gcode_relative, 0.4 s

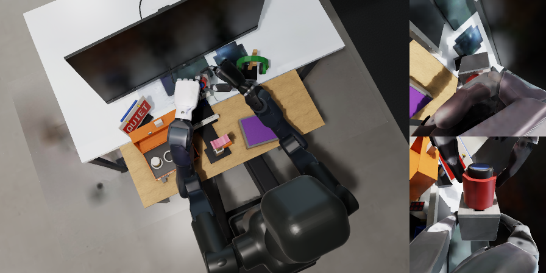R 586 -27 270, 44 79 -43, 77 -8 63, 45, tips 16 87 172, 17 147 187, 0 92 117, -19 97 120, -36 104 117. L 560 0 309, 40 -62 -68, 68 -30 67, 32, tips -3 93 164, -3 144 176, 10 97 113, 24 100 112, 41 104 109. Camera 177 167 1456, 18 -8 -98, -44 -90 0

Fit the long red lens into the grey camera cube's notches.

T1 G91 G1 X0.2 Y0.0 Z0.4 A-1.6 B1.5 C2.6 S0.0
T2 G91 G1 X1.1 Y0.4 Z3.2 A6.7 B-3.9 C-9.1 S0.0
